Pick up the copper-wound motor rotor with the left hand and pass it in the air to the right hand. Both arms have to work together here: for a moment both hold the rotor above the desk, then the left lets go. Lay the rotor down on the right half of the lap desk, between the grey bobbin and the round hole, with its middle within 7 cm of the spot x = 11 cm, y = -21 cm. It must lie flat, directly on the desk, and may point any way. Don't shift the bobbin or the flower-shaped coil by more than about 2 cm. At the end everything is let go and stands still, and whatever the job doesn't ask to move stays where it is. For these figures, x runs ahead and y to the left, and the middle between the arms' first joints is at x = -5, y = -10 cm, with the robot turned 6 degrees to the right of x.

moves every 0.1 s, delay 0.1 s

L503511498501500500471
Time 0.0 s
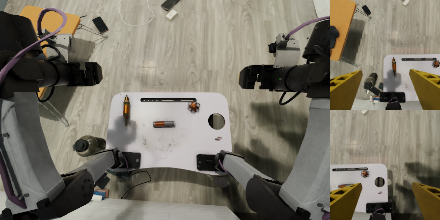C575 R574606306504587549600497496095 L434605311501587550600499499094

L506522497502500500471
L509534494503499500484
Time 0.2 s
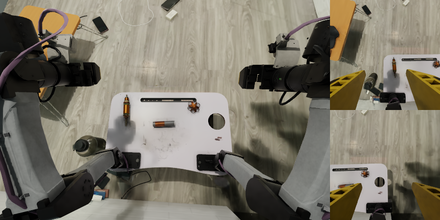C575 R574606306504587549600497496095 L435609310501587548600499498066

L512534495506499500500
L511530498508498501500
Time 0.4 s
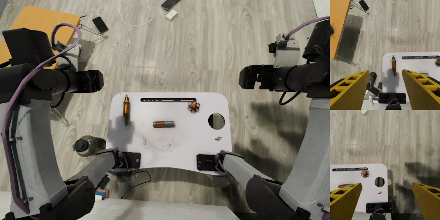C575 R574606306504587549600497496095 L437617308502588548600499498065

L510529501510497501500
L509531503510497500500
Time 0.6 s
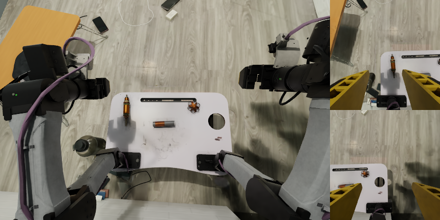C575 R574606306504587549600497496095 L439621307502587549600499497065

L508531503509496500500
L508531503509496500500
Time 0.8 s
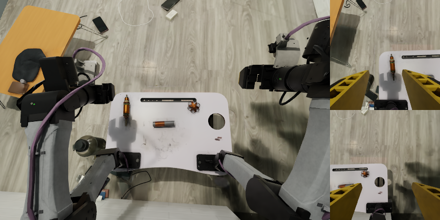C575 R574606306504587549600497496095 L441628306502586551600499497065

L509531503510496500500
L508530503510496500500
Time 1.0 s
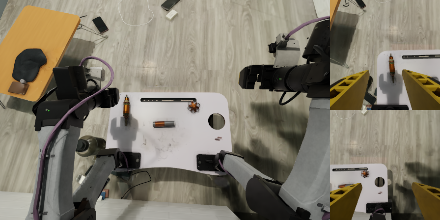C575 R574606306504587549600497496095 L443636305502585553600499498065

L508530503510496500500
L509530504510496500500
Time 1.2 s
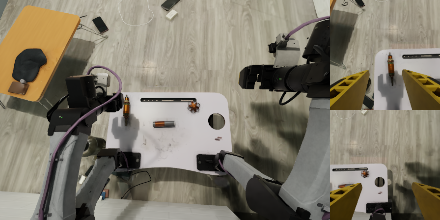C575 R574606306504587549600497496095 L445641304502584555600500498065

L509530503510496500500
L508528503509496500500
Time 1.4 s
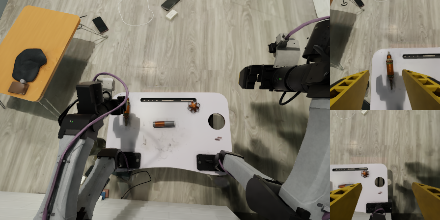C575 R574606306504587549600497496095 L447648303501582557600500498065

L506523504509496499500
L505519506509496499500
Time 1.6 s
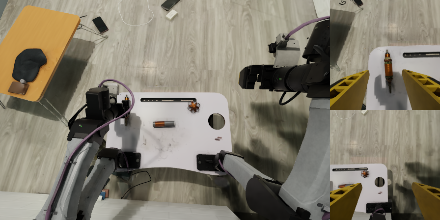C575 R574606306504587549600497496095 L449655301501581559600500498065

L504515506508496499500
L503510505507496500500
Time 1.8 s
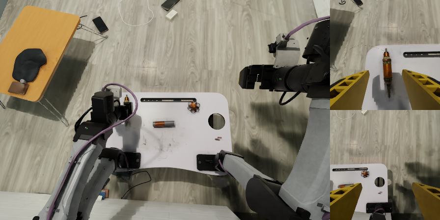C575 R574606306504587549600497496095 L450660301501580560600500499065

L502507505507496500500
L501505504506497500500
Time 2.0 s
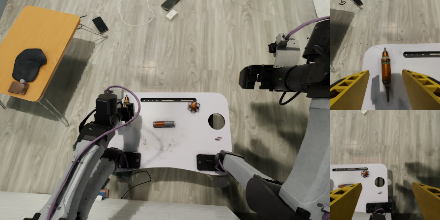C575 R574606306504587549600497496095 L451661301501579561600500499065

L500505503505497499500
L500505503504497499500
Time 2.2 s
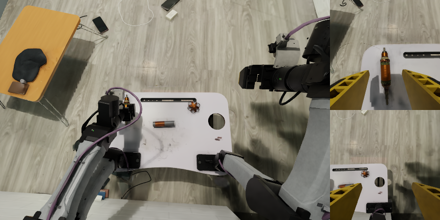C575 R574606306504587549600497496095 L451663302500578563600500500065

L501505502504497499500
L502506501504498500500
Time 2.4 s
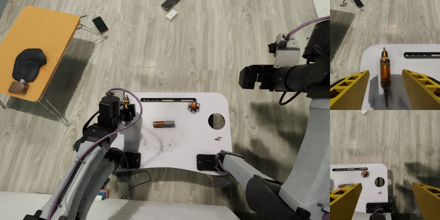C575 R574606306504587549600497496095 L451664302500577564600500500065

L501505501503498500500
L500502502503498500500
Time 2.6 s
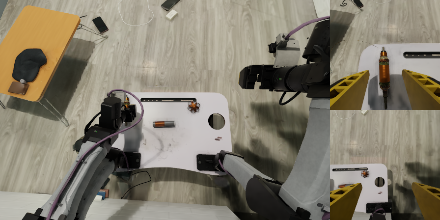C575 R574606306504587549600497496095 L452665301500577564600500500065

L499499503503498500500
L499499502
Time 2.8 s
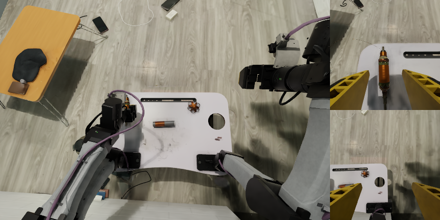C575 R574606306504587549600497496095 L452665302500576565600500500065

hold
L498501500
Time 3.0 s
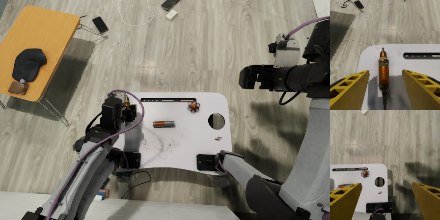C575 R574606306504587549600497496095 L452665302500576565600500500065

hold
hold
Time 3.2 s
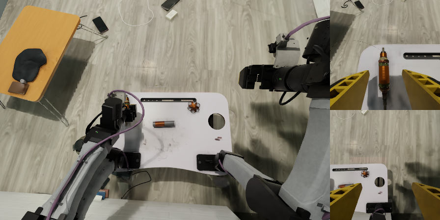C575 R574606306504587549600497496095 L452666302500576565600500501065

hold
hold
